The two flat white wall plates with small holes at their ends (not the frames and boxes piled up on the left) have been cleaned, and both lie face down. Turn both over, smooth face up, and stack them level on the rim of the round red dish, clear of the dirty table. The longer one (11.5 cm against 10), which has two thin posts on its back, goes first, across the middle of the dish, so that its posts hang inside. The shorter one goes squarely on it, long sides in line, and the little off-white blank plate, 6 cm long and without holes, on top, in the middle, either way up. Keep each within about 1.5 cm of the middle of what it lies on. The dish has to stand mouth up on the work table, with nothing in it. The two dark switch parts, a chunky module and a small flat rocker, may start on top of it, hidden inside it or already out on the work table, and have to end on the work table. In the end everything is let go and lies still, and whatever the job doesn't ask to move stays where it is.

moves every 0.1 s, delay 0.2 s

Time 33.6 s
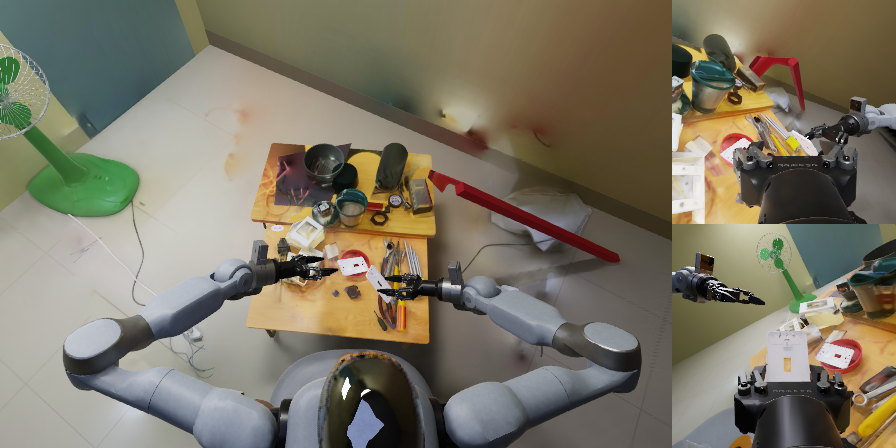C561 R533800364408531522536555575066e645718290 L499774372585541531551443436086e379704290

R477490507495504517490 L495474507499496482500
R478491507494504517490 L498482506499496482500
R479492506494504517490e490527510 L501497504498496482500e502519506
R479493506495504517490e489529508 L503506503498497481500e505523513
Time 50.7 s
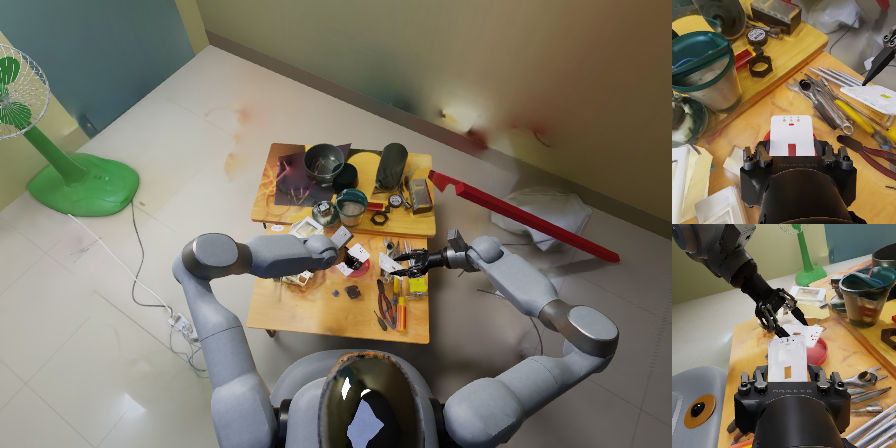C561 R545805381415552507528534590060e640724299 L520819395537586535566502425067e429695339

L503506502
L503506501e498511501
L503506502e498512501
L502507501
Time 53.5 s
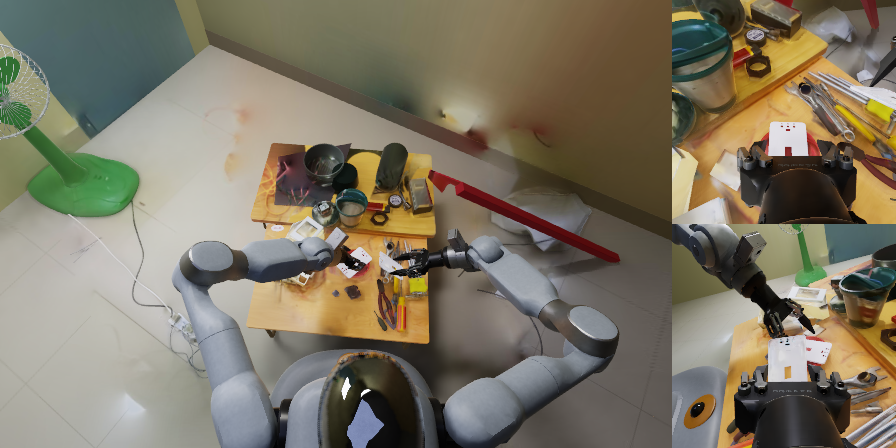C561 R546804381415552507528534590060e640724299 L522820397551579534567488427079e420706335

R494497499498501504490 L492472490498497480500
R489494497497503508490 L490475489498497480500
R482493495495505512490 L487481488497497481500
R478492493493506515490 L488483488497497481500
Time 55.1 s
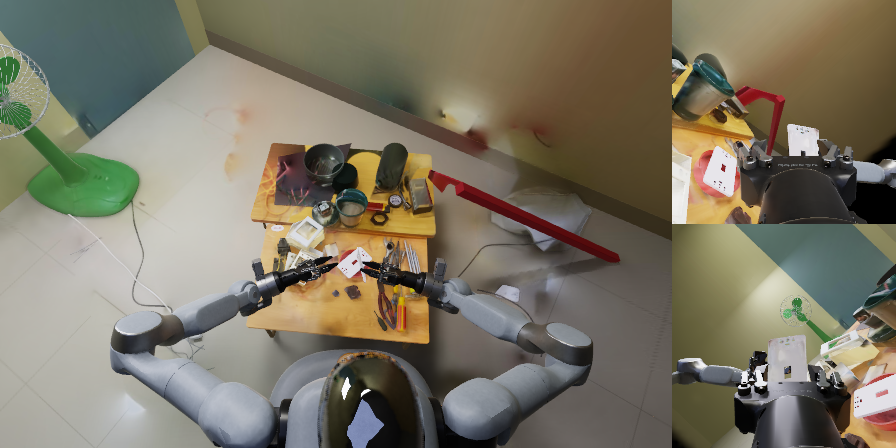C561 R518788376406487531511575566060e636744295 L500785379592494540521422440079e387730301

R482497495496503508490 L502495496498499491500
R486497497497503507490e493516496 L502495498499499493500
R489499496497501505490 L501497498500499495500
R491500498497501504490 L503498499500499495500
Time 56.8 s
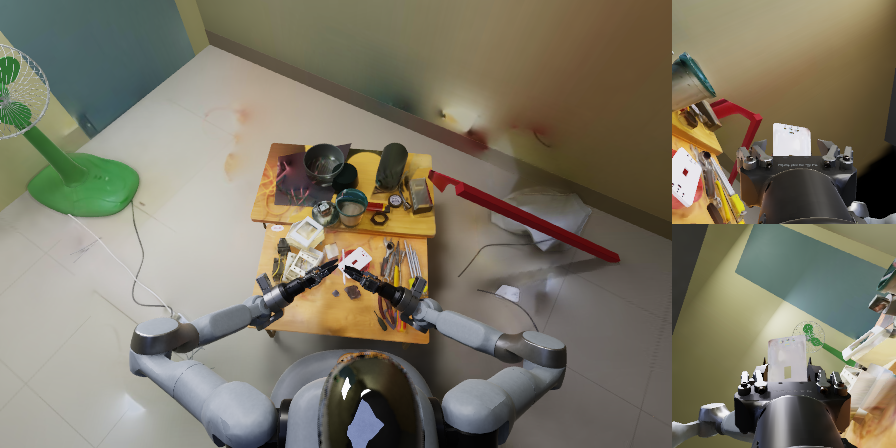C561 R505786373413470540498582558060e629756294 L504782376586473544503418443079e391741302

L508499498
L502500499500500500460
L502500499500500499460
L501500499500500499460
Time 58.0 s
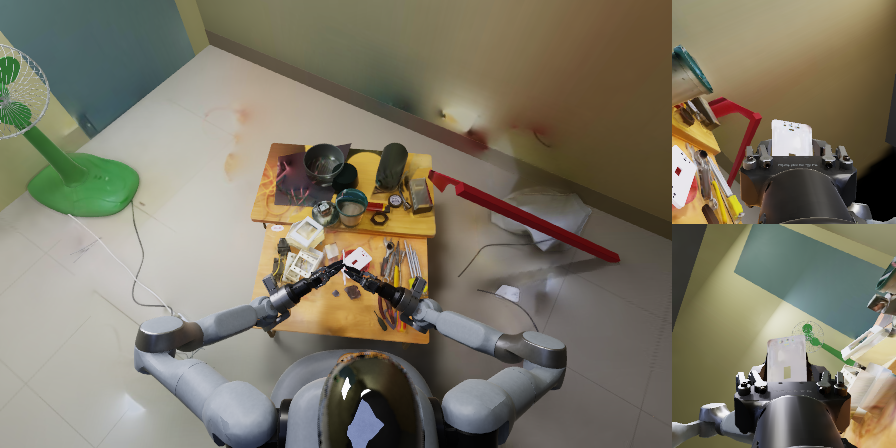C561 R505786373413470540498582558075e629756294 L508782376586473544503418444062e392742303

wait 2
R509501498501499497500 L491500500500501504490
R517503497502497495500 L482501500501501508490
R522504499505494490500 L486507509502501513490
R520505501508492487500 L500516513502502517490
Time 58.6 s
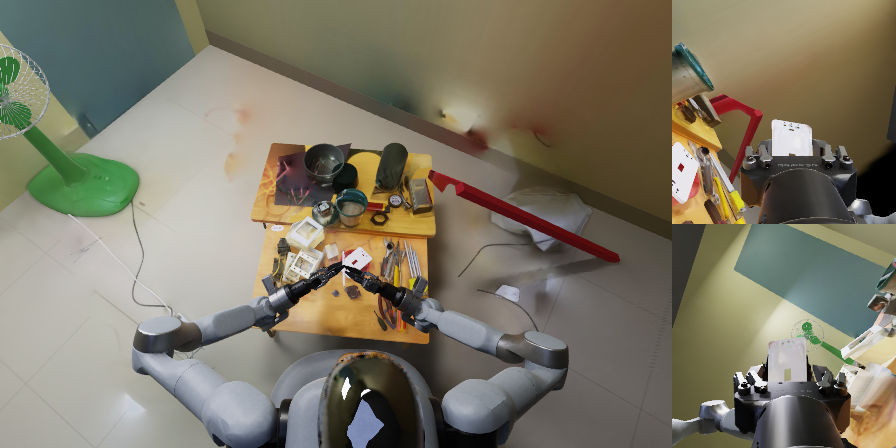C561 R508786373412473538500581559075e631753294 L505783375588477543507418443062e391740303

R522505508509492485491 L506513513502502518490e496487501
R520507511509492485491 L505510511503502519490e494486498
R516505511509492485493 L505507511503502518490
R512503510509492485500e503488506 L506506512503502518490
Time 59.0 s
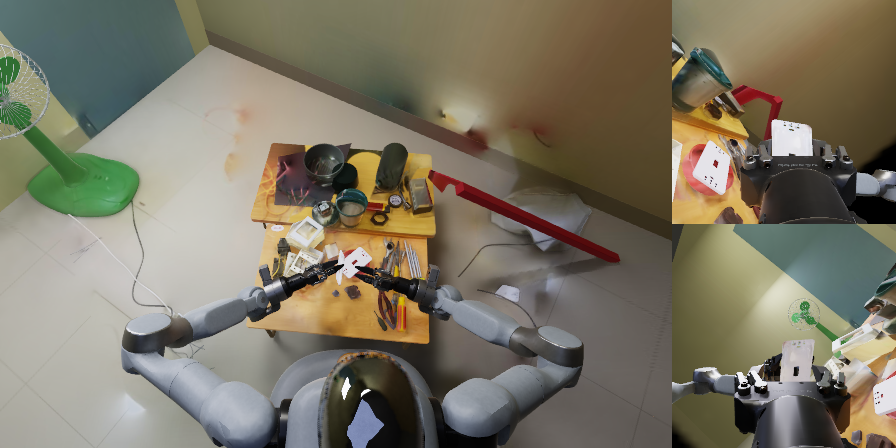C561 R516790373404488524508573568068e634746295 L507791379592501540526424441062e389733303

R510502509509492486500e502489506 L508510511503503519490
R511500511509493486500 L509511512503503519490
R511501510509492486500 L511512513502503518490
R511502510509492486500 L511513512502503518490e507493513
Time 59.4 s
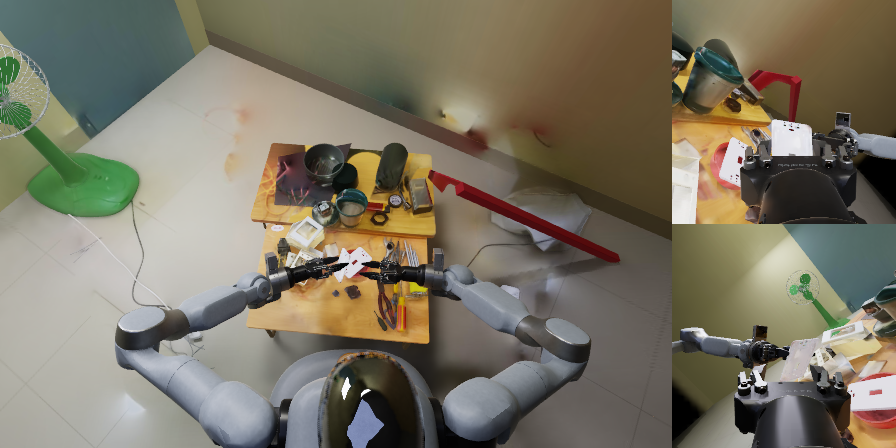C561 R520792375401507512513562577067e635740298 L510797384589525537544436437062e389728306

R511503510509492485500 L511514512503503519490e509495514
R511503510509491485500 L512512514503502519490
R511502511509491486500 L513510514503503518490
R511503511508492486500 L511511512503503518490
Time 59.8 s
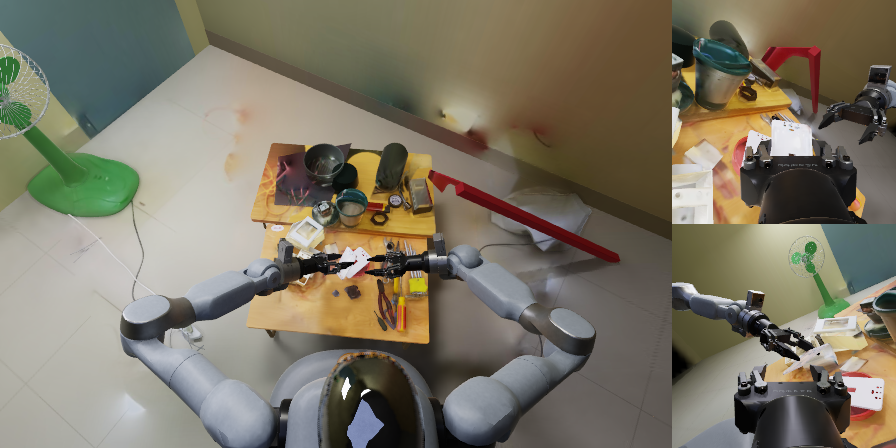C561 R524795378404528501515549586067e635735303 L514805388580548535558452434062e393724312

R511504511508492486500 L508513512503503519490
R511503511509491486500e494492512 L508513511502503519490
R511503511509491485500e494493512 L508511511502503519490e523495523
R511501512509492486500 L507511511503502519490e525496522
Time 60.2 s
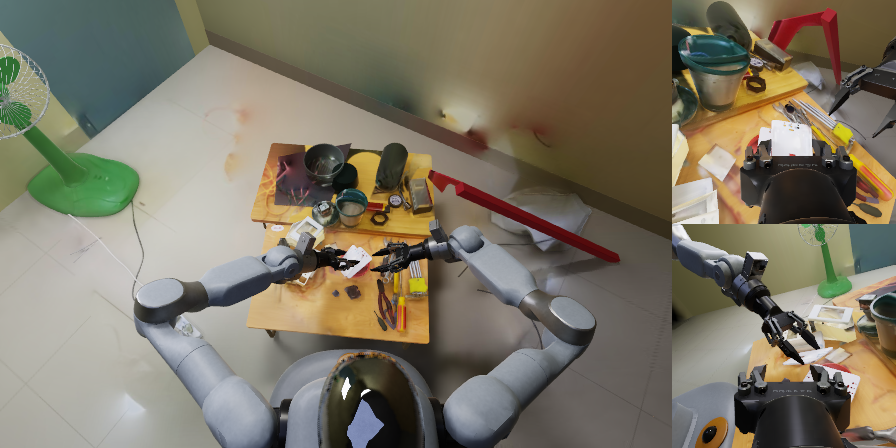C561 R530798381412548494513535593067e633730308 L518811392566567534565471430062e401720322

R510501512509491486500 L509513513503502518490
R511504511508491486500 L510518513502503519490
R511504510508491486500 L506520512502502517490
R512504510508492486500 L503518509502501514490
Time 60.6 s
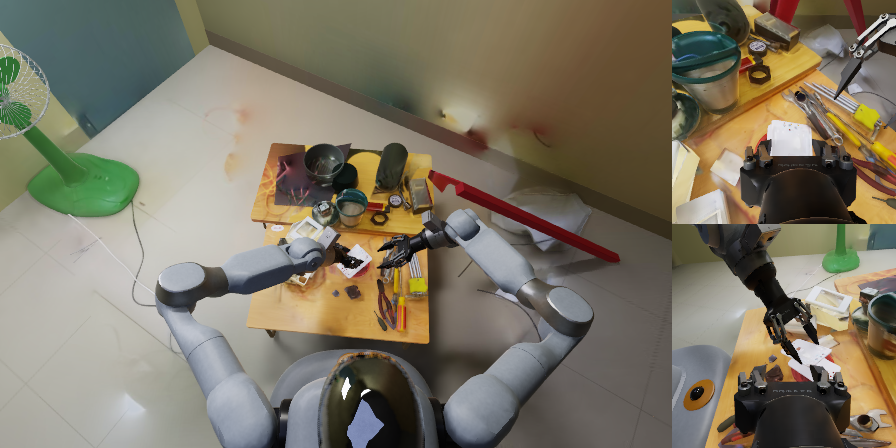C561 R534800386425566491507521597067e631726313 L522818396546582534567492426062e412718331

R506501506505495492500 L499511505501500508490e522485513
R506501505505495491500 L500503503e513480508
R509505505506493488500 L496498505
R504501504504494492500 L497499503
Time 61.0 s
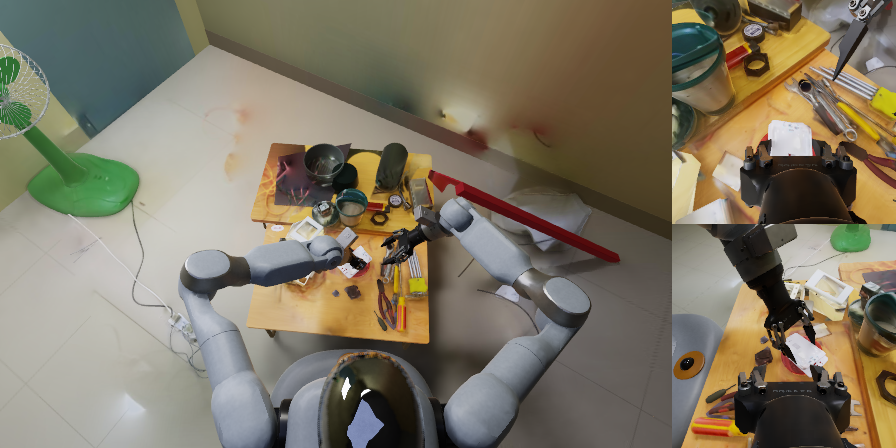C561 R539802389438578492501512599067e628721317 L523823397537586535567502426062e422716337

R503501503503495493500 L499499502
R506504504504496493500 L499499502e506485503
R504502504504496494500 L499499502e508482504
R504502503503496494500 L498499502
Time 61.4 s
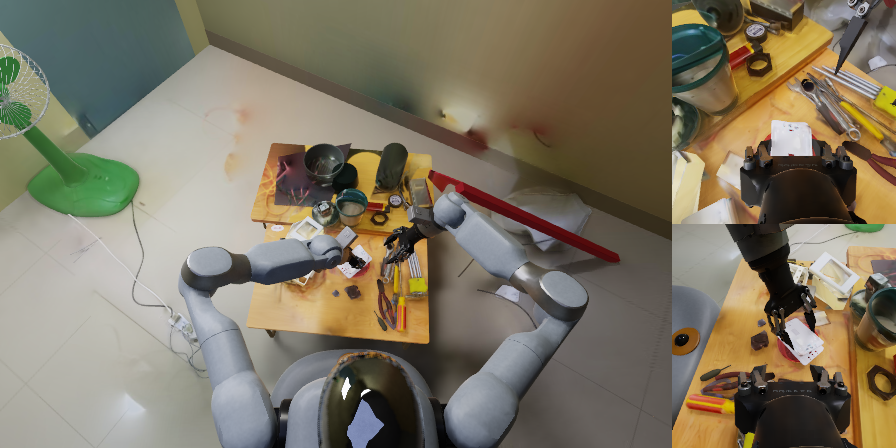C561 R542803391448585492495506600067e627718320 L523823397537586535567501426062e424713338

R502501501502497495500
R502501501502497496500
R504502502503497495500 Le507487503
R503502502503497495500 Le508485503
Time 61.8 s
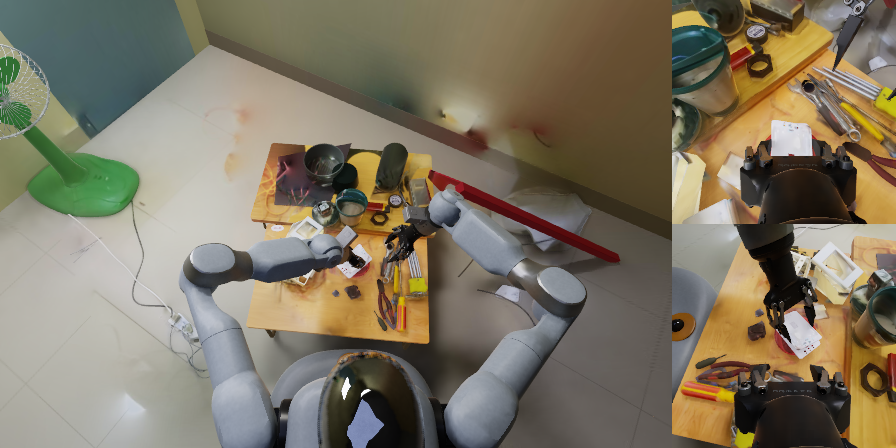C561 R544804392455589494491502600067e625717321 L522823398536586535567502426062e425710339

R500501500501498497500
hold
hold
hold
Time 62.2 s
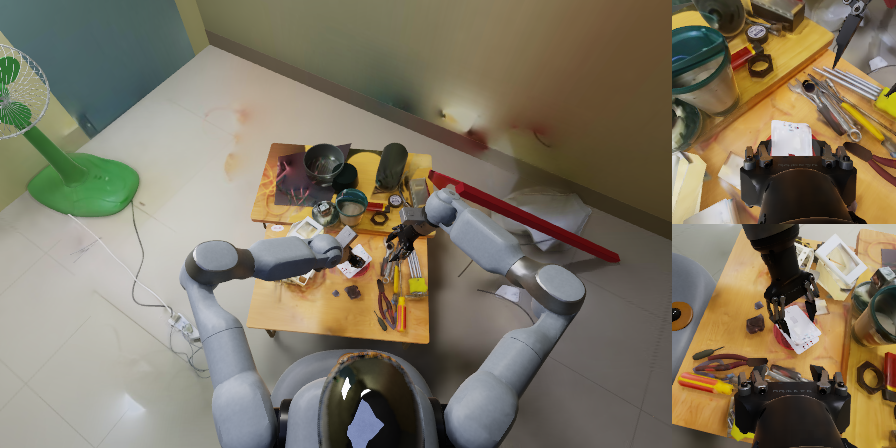C561 R544804393459591495488500599067e625716322 L523823398536586535567502426062e427707339

hold
hold
hold
hold
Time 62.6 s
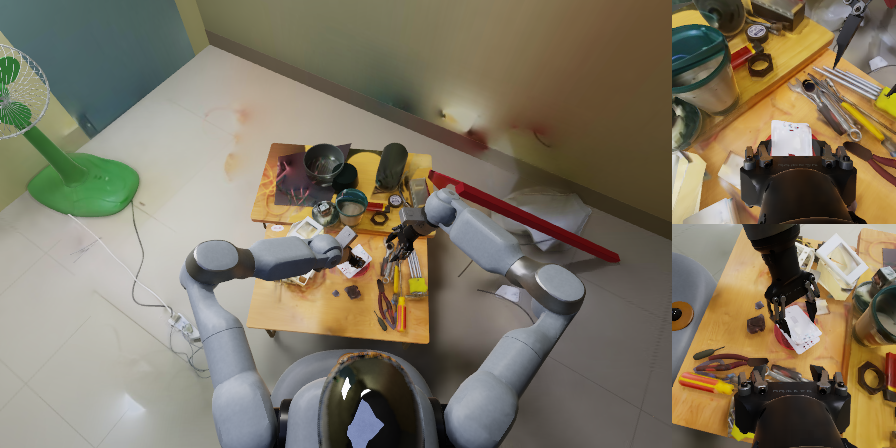C561 R544805393459591494488501599067e625715322 L522823398536586535567502426062e427707339

hold
L500509499
L500518498
L499518497
L498510498
L499502501500500500514
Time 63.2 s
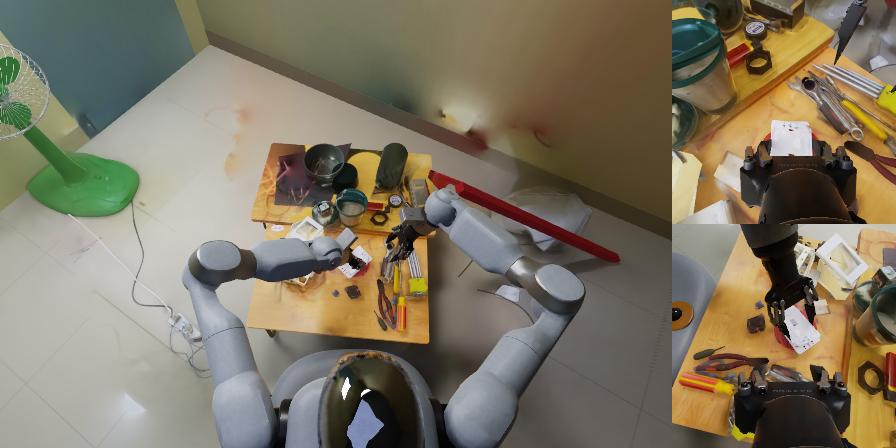C561 R544805393459591494488501599067e625715322 L523828397536586535567502426062e428709340

L499501501500500500514
L499502501500500500512
L499502500500500500505
hold
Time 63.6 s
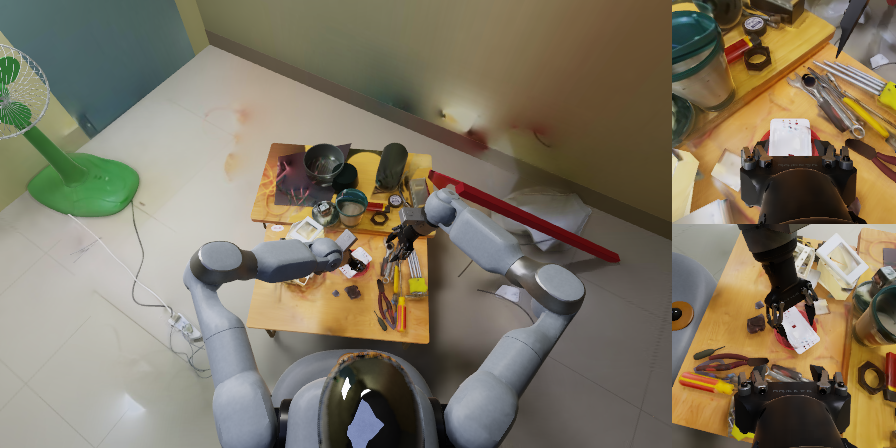C561 R544805393459591494488501599067e625715322 L523828397537586535567502426074e428710340

hold
hold
R489504503 L496486497
R478508505 L493471495
R480507503 L496473497
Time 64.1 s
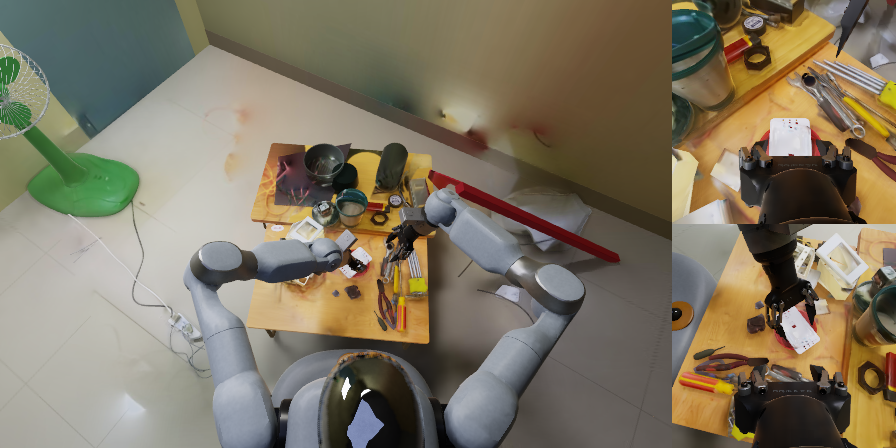C561 R543805393459591495489501599067e623716323 L522827397536587535567502426075e427708339

R479508503 L492478490
R474510506 L483481481
R466512505 L478477478
R477509503 L487484483e486480489
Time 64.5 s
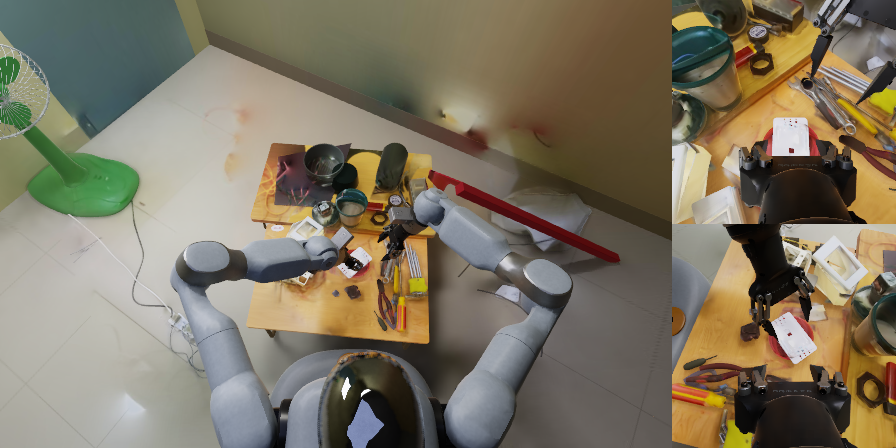C561 R534808395459591495488501599067e618718327 L517817393536586535567502426075e421702336

R478508504 L486485483e486481488
R474510506 L481483480
R466511505 L476480477
R477508503 L485486483
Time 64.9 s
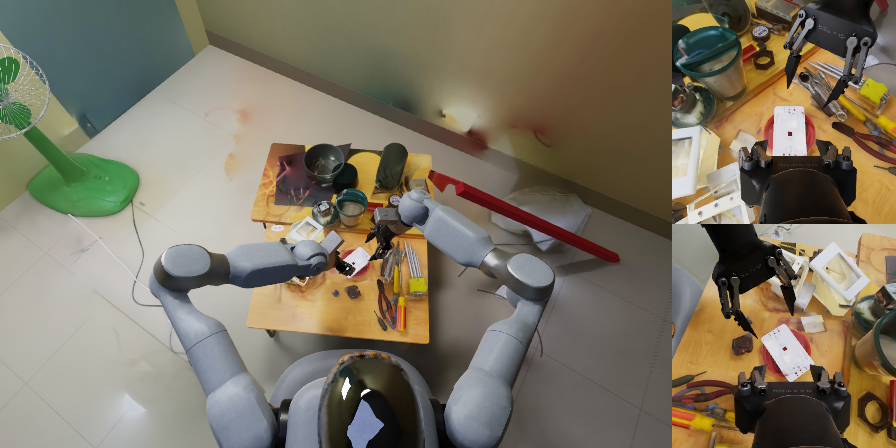C561 R524812397459591495488501599067e611720332 L509811387536586535567502426075e413696330

R478509505e484512507 L485486483
R475512508 L481483480
R467514506 L477480477e478480473
R478510505 L485486483e488482482
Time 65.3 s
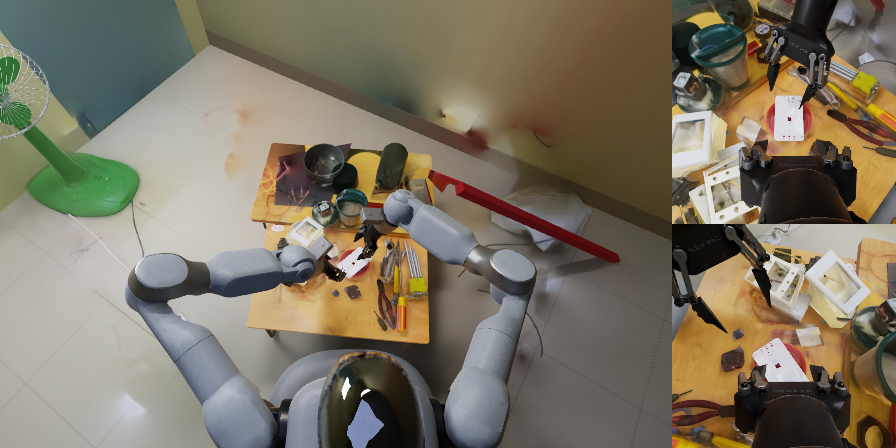C561 R514816400459591494488501599067e603724336 L502805379536586535567502426075e405691323

R480512508 L488488486
R479515511 L488489487
R476515509 L488489488
R482513507 L491491490
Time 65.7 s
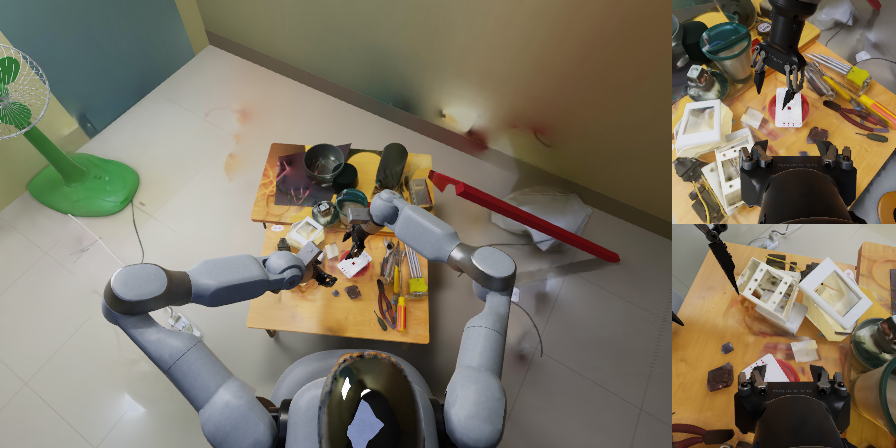C561 R505820403459591494488501599067e595727340 L495800374536586535567502426075e399686315

R491509505 L495495493e500487493
R493508504 L499498496e505485499
R494509505 L500499498
R493509504
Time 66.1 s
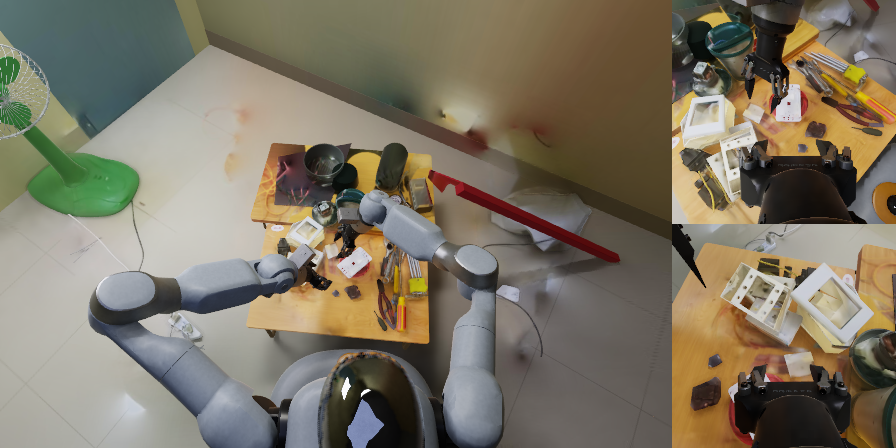C561 R500824405459591494488501599067e587730342 L493798371536586535567502426075e396684311

R494508503
R495506503 Le505491502
R496505502 Le507489502
R497506502
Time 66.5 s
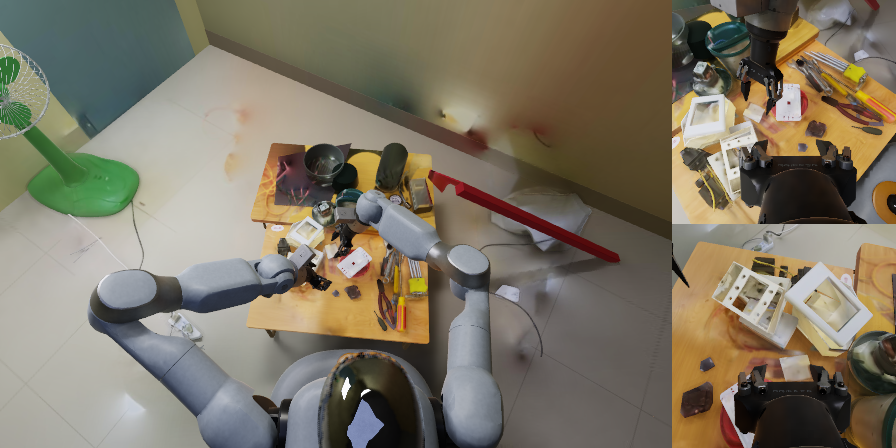C561 R497826407459591495488501599067e583731342 L493797371537586535567501426075e397682312

R496506501
R496505501
R498503500
R500502499
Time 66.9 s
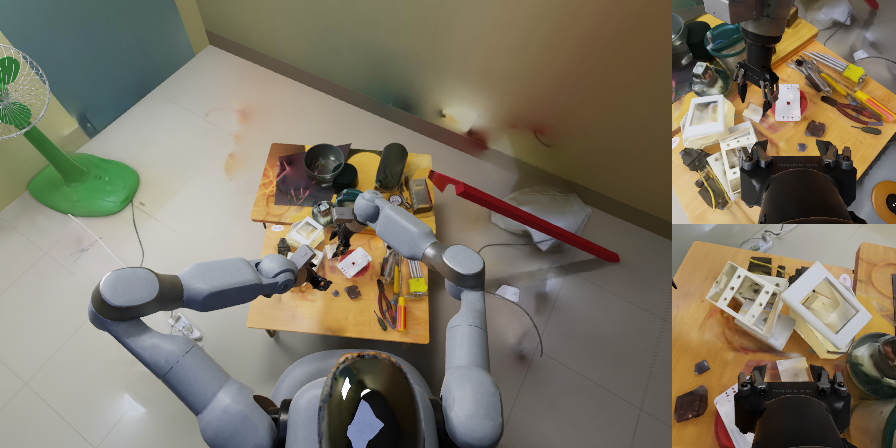C561 R496828408459591495488501599067e581732343 L493797371536586535567502426075e399680312

R500502499
R500502499
R500502499
R500502499
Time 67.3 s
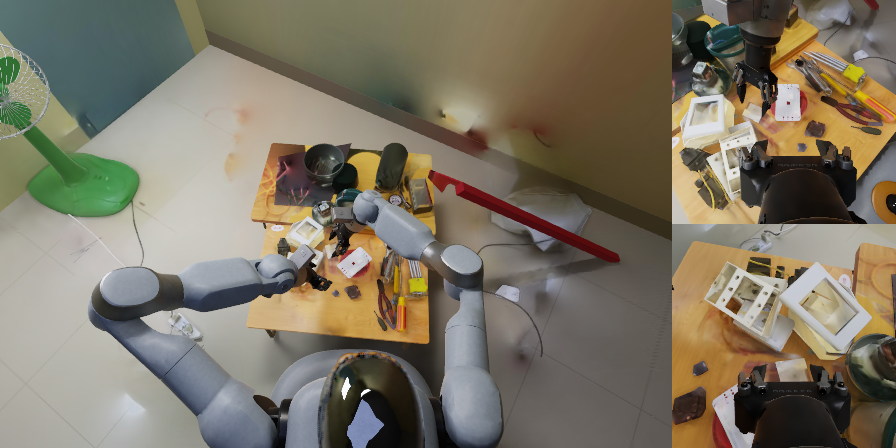C561 R496828408459591495488501599067e580732343 L493797371536586535567502426075e399680312

hold
hold
hold
hold
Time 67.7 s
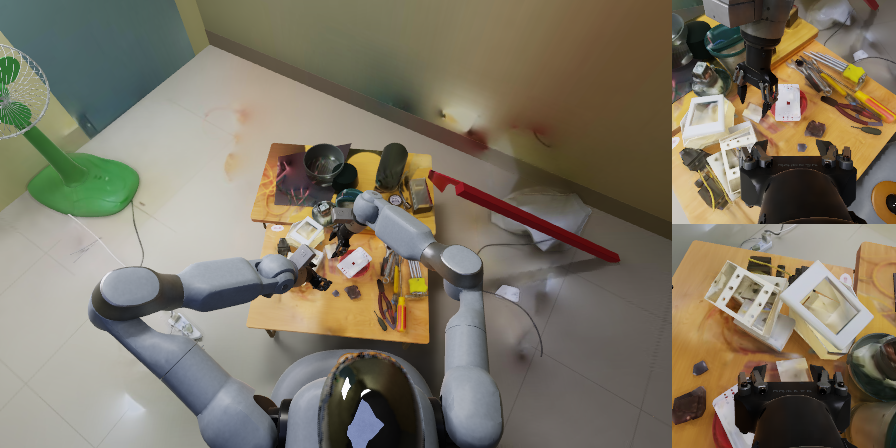C561 R496828408459591494488501599067e579733343 L493797371536586535567502426075e399679312

R499508503
R499517506
R499519505
R500517504
R499514503
R498513502
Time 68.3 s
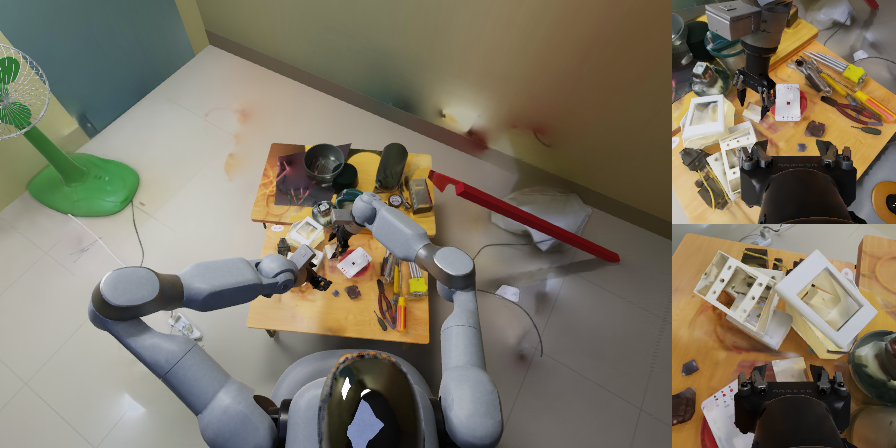C561 R495834410459591494488501599067e575735342 L493797371536586535567502426075e399679312

R499509502
R500505501
R501503501500500500460
R501503500500500500460
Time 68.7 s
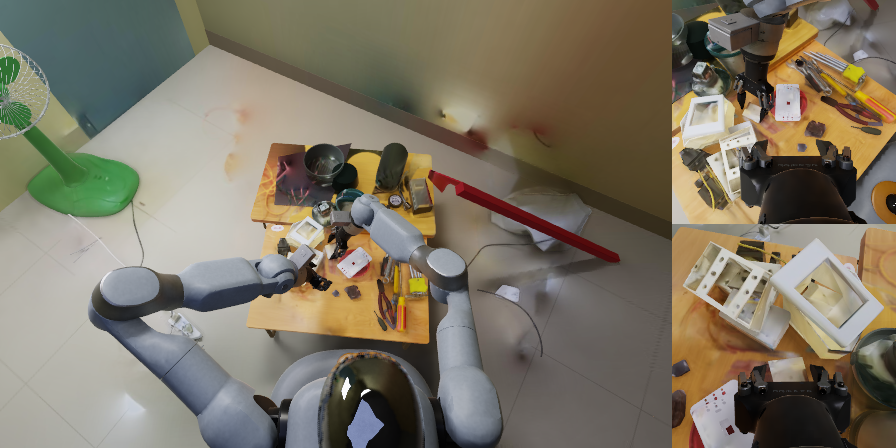C561 R494837410459591494488501599067e572737342 L493797371536586535567502426075e399679312

R502502500500501500460
R502502501501501500460e500505498
R502502501501501500460
R502502500500500500460
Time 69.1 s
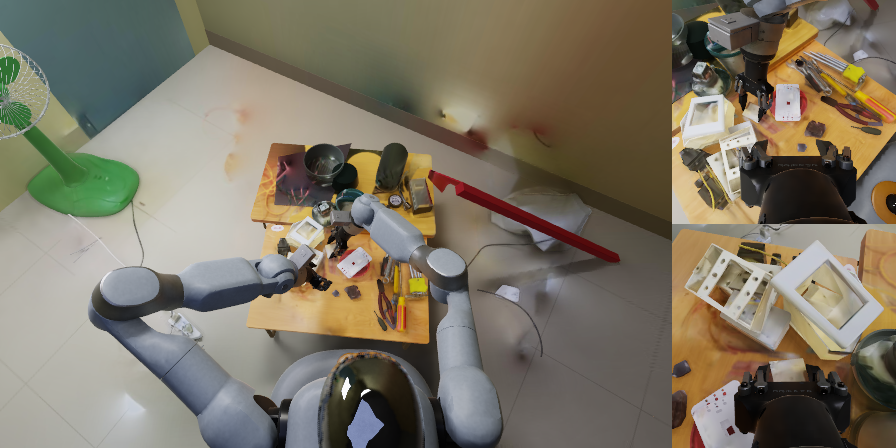C561 R494837410458591494488501599055e573737342 L493797371536586535567502426075e399679312

R504490498
R506478496
R510464491
R512457487501500501490
